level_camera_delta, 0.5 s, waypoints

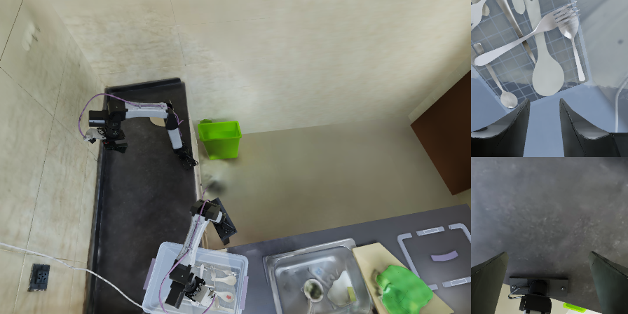R -586 1067 624, -40 88 -26, -52 1 86, 87. L -206 1226 -2, 15 96 -24, -49 -14 -86, 31. Camera 1363, 0 89 46, 100 0 0

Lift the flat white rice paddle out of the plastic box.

L513577485501477494499
